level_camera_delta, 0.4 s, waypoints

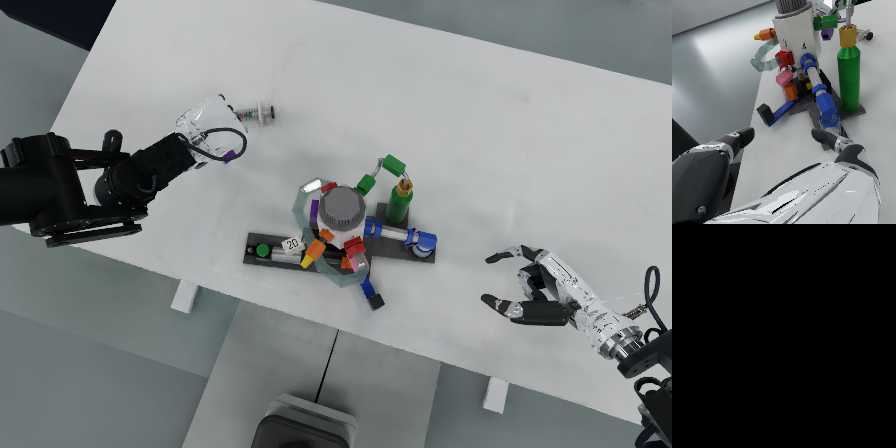R 199 631 101, -93 33 16, 26 28 92, 50, tips -1 94 197, -1 172 206, -11 117 143, -31 122 144, -48 129 144. L -207 707 336, -15 97 16, 75 1 66, 23, tips 26 104 197, 28 159 206, 31 119 145, 50 121 142, 66 128 140. Camera 760, -2 96 27, 100 2 0

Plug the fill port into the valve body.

R500500500499500499504t500502500i500499500 L499485503501500499477t500500500r500500500
